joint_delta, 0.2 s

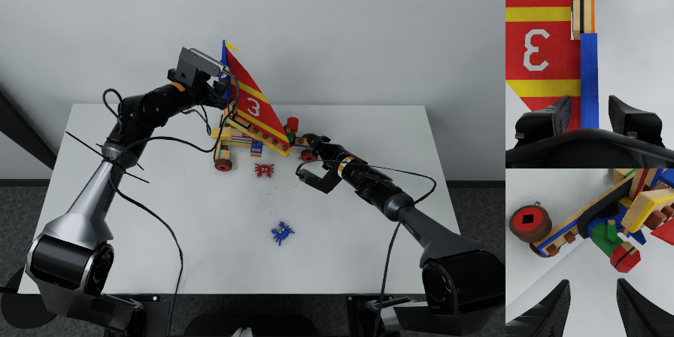R joints 12 91 -45 -54 -15 -85, 414 -164 154, 76 37 -53, 9 76 65, 42. L joints -16 95 -92 -29 32 33, 477 92 325, 74 -47 -49, 54 84 2, 43. Camera -4 14 884, 42 -1 -91, 1 -100 1

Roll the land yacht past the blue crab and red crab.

R561448527530599465499 L524459554539484475501
